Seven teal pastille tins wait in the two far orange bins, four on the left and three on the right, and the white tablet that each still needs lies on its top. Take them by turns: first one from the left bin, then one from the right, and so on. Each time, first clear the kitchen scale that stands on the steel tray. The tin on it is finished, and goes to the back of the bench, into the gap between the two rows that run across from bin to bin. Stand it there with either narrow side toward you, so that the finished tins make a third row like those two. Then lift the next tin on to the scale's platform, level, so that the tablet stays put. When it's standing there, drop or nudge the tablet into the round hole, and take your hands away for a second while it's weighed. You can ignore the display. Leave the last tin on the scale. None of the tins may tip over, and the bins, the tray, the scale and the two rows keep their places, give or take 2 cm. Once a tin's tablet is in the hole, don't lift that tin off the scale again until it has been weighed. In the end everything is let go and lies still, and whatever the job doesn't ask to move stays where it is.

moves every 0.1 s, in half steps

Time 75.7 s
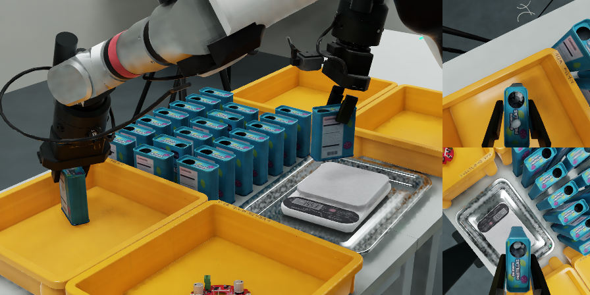C524 R556624565464593489470500595034e596549628 L434643548471577558590500545034e496557485

L498452500
L498456500
L498474502
L498488504
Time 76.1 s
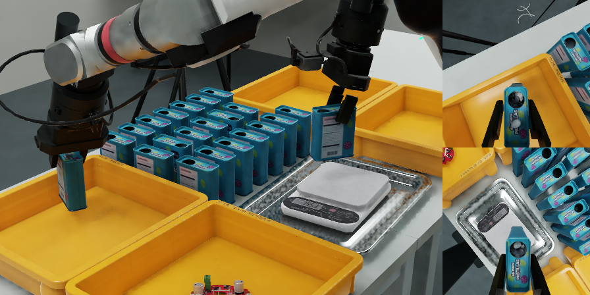C524 R556624565465593489470500595034e596549628 L434637547471577558590500544034e494553480

L500496504
L500496504
L500496504
L500496504
L500496504
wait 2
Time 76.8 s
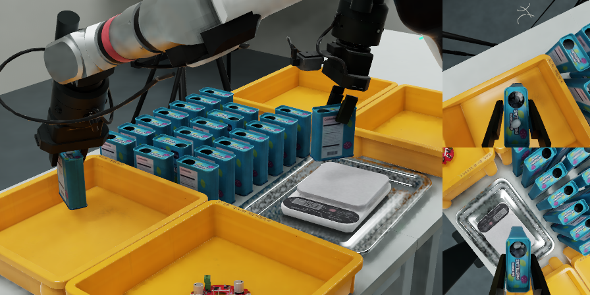C524 R556624565465593489470500595034e597548628 L434636548471576558590500544034e494552480

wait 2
R492482517500508500490 L500480500
R484466534500514500490 L500458500
R466454567502526502490 L506434501
R456450587502534502490 L518422502500504500490
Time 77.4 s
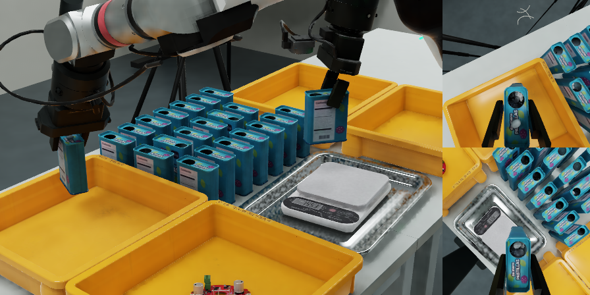C524 R552617574464593494483500599034e599543631 L435627548472577558590500544034e492547476

R443466608502542502490 L534432504500506500490
R441484612500544502490 L542448505500506502490
R442496616500546500490e527498511 L550468506500508502490
R444498614500546500490e518508504 L550480504498508500490
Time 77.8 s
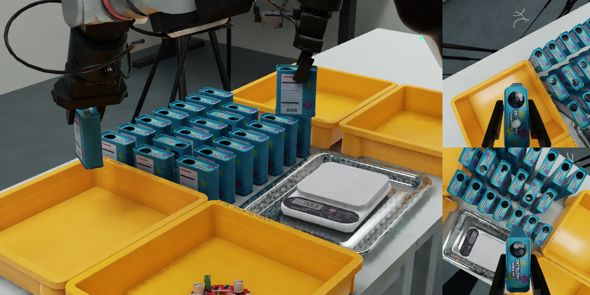C524 R540614597463593506515500599034e604539635 L444617550474576559592500540034e491540469

R446500615500546500490 L552488504498506498490
R446500615500546500490 L550490504500506500490
R443500612500544500490 L552496504500508500490e507500479
R441502610500544502490 L552498504500508500490e506504483
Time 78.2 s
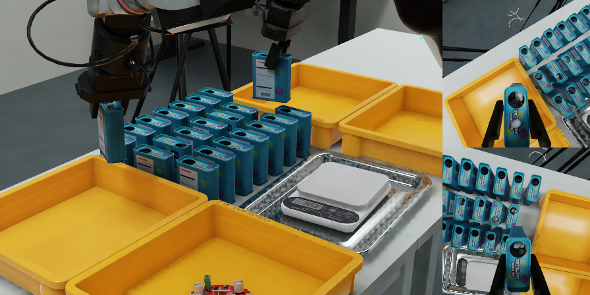C524 R529615621467593518546499589034e603540634 L454615551477577560593500536034e492538465

R451532589500536502490 L552498506
R464560568500528502490 L550500504500506500490
R484598532498514500490 L550500506500508500490
R499620510e486570466 L550502504500506500490
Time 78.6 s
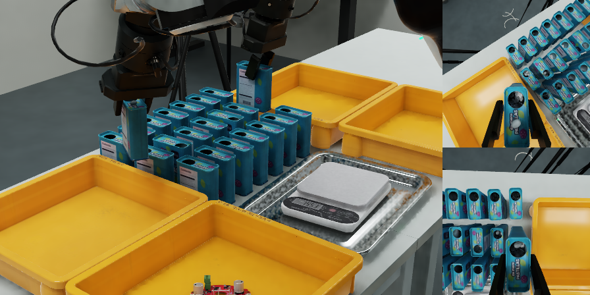C524 R522629633469592523559500581034e597546629 L465614552479576561595500532034e493538463

R506614497e490568465 L552502504500506500490
R504594496 L552504504498506500490
R500556500 L552504504498508500490
R502534498 L554502506500508498490
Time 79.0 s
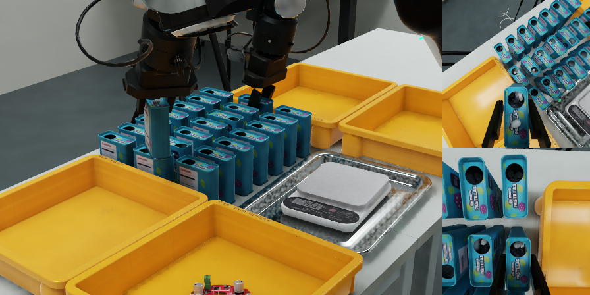C524 R523645632470593522560500580034e596556624 L475614553482576562596501528034e493538462

R500512502 L564504507500508498490
R500504500 L572504508500508500490
R502502500500500500514 L599504514500512498490
R502502500500500500507 L619502516500516498490
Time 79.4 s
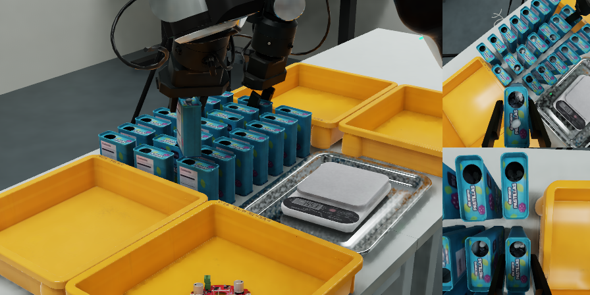C524 R523646632469593522560500580039e595556624 L491614555486576563598501521034e493541463

R502484500 L633502517500518498490e510556519
R500466500 L635502518500516498490e513568530
R498444502 L639502520500516496490
R498430502 L637502520500518498490
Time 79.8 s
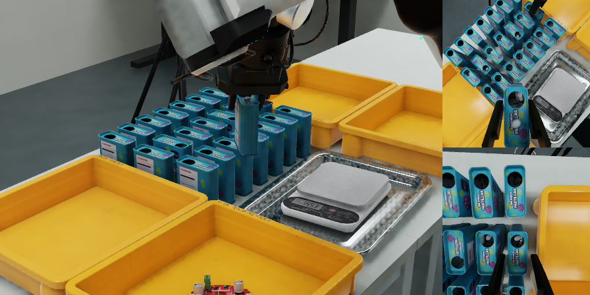C524 R523638632470593522559500580041e597553626 L517615558493577563599501510034e496553470

R498440504 L636502522502518498490
R498454502 L638504522502518498490
R500478500 L635520520500518498490
R498490502 L631532519500516498490e563586562
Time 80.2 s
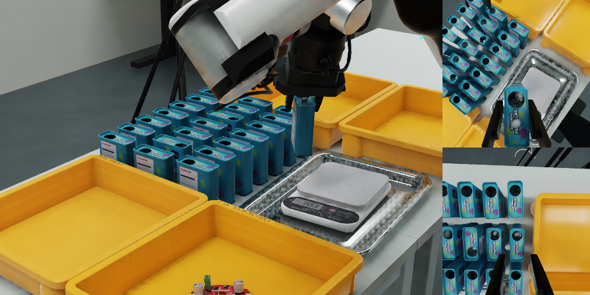C524 R523631632469593522559500580041e598549629 L543618562500577564600501499034e503567482

L605552512500512498490e566576536
L588568508498510496490
L554574502498506498490
L536572502
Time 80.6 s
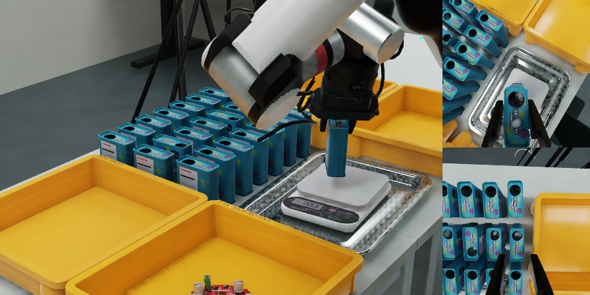C524 R523631632469593522559500580041e598549629 L557630564504576565600501493034e513578487

L514552498
L510532497
L504512500
L504506498
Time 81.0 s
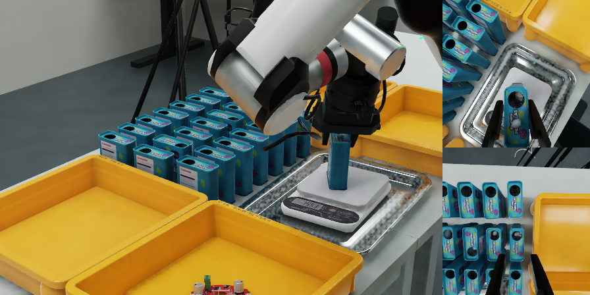C524 R523631632469593522560500580041e598549629 L558635564504576565600501493034e515580486

L504506496498502500517
L504504496498502500517
L504494496488502501512
L502484496476500501500
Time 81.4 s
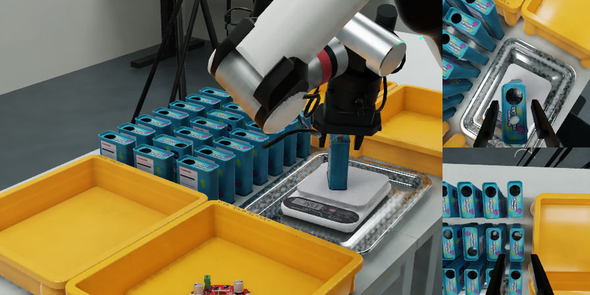C524 R523631632469593522559500580041e598549629 L559636563504581559600500493049e515579489

L502466504464500502500
L502458502453502503500
L501456508459502503500
L501462506465500504500
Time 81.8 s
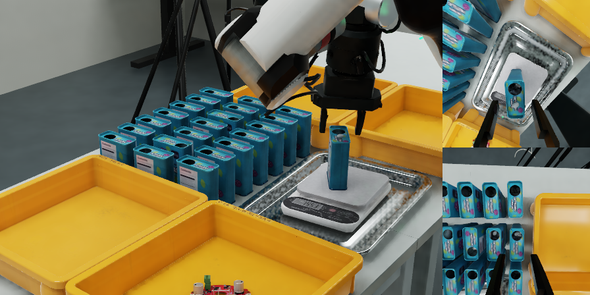C524 R523631632469593522560500580041e598549629 L559628562502595531600500492049e517577507

L502476504475500503500e498466566
L504484504486500500500e487462547
L498494504
hold
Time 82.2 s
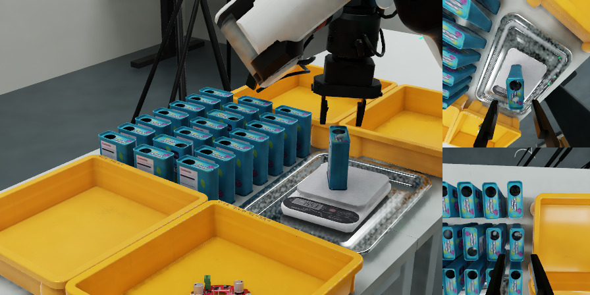C524 R523631632469593522560500580041e598549629 L559626562501597522600500493049e516572515

hold
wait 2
R525490511500500500509 L484504482484500500500
R548478524500500500509 L466508466468500502500
R580466543502502498505 L454514464463498504500e483468522
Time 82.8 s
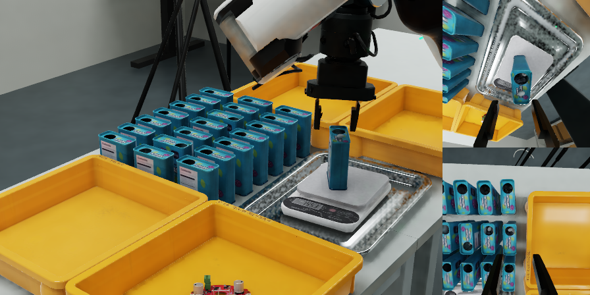C524 R530627636469593522559500580049e605546632 L555627557501600507600499492049e516570516

R597458549 L454520466463498504500e483466524
R585466546 L466520482477498505500
R561476533 L487516494494498503500
R529488513 L501508506e492478515
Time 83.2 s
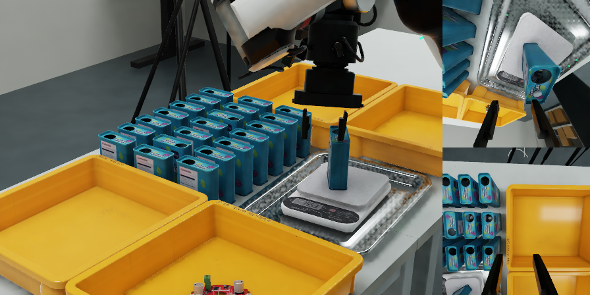C524 R544621644470593523560499580049e618540638 L550631554500600494600500494049e514566520

R509496505 L502504514e491468525
R498502496 L495500528
L499500530
L504498533
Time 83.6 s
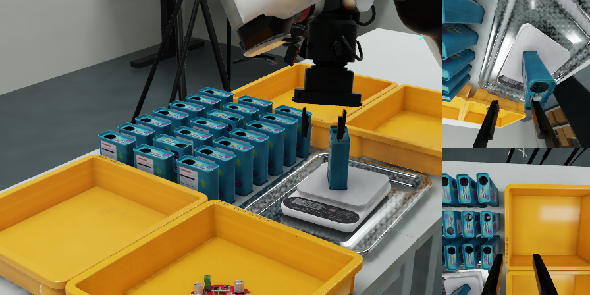C524 R545620644470593523560499580049e619539638 L550631559499600494600501494049e514562524

L504498533e504464535
L504476519502500498500e489450527
L495452507506502503500
L498430484526500499500
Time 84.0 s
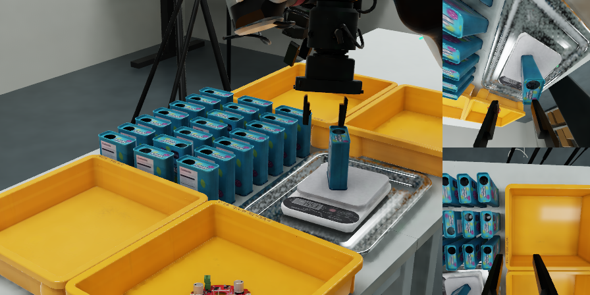C524 R545621644470593523560500580049e619539638 L551624562500600499600500494049e512554527

L504418464545500497500
L502432462539502496500e434448446
L503450470529502497500e454446464
L496472485516502502500
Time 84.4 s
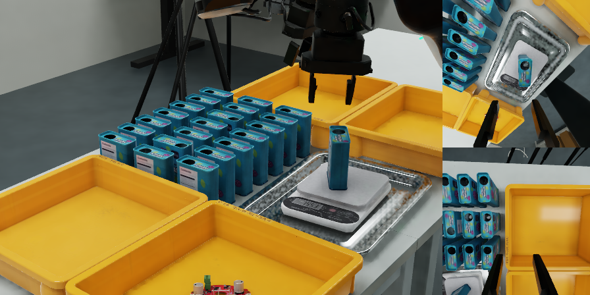C524 R545621644470593523560500580049e619539638 L552612556502597523600500493049e501547518

L499492494
hold
hold
hold
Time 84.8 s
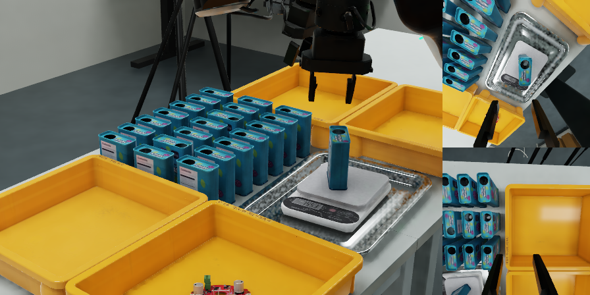C524 R545621644470593523560500580049e619539638 L552612556501597524600500493049e500546517

hold
hold
hold
hold
